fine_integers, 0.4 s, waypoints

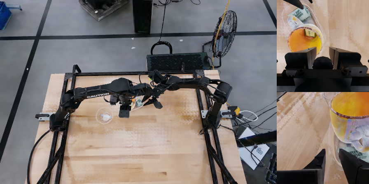R 119 -58 79, -40 70 -60, 91 40 -15, 21. L 85 42 134, -1 1 -100, -100 8 1, 25. Camera -211 -28 996, 40 0 -91, -2 -100 -1
11942,-5798,7913,-13020,-18363,-4743,2138,8466,4247,13439,-21242,23103,202,2548

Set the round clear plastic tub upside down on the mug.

11945,-5755,8019,-12982,-18368,-4760,2204,5025,11831,13457,-15516,27211,-1320,2580
